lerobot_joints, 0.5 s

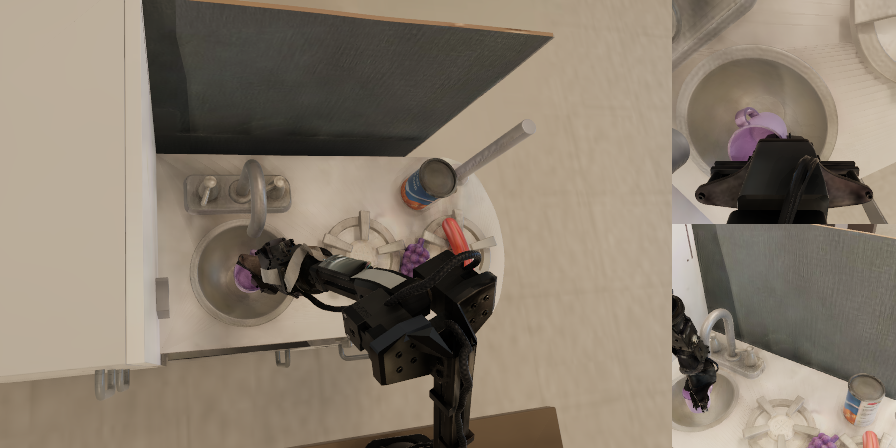R joints 26 42 29 9 18 49, 261 128 24, 1 3 -100, -53 -85 -3, 6. Camera 149 250 765, 25 -30 -92, -7 -96 29
{"j1.pos": 25.6, "j2.pos": 41.8, "j3.pos": 28.8, "j4.pos": 9.0, "j5.pos": 18.3, "j6.pos": 49.0, "grip.pos": 12}

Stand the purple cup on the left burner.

{"j1.pos": 11.4, "j2.pos": 27.1, "j3.pos": 36.0, "j4.pos": 10.9, "j5.pos": 25.9, "j6.pos": 16.4, "grip.pos": 0}
